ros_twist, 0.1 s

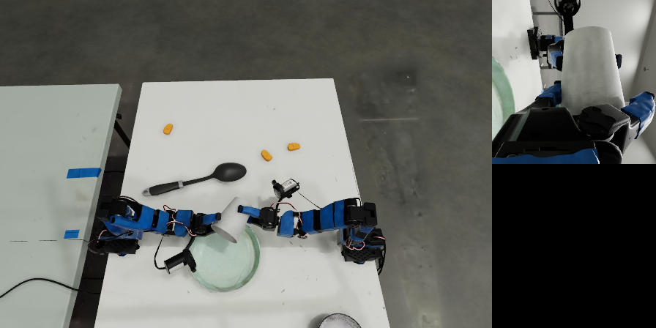R 26 -9 148, 8 100 0, -2 0 -100, 57. L 0 25 145, 0 -100 2, 0 2 100, 80. Camera -198 -32 844, 47 2 -88, 4 -100 -1

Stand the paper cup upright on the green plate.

right_twist: {linear: {x: 0.000, y: 0.000, z: 0.000}, angular: {x: 0.00, y: 0.00, z: 0.00}}
right_gripper: {position: 0.053}
left_twist: {linear: {x: 0.000, y: 0.000, z: 0.000}, angular: {x: 0.00, y: 0.00, z: 0.00}}
left_gripper: {position: 0.073}
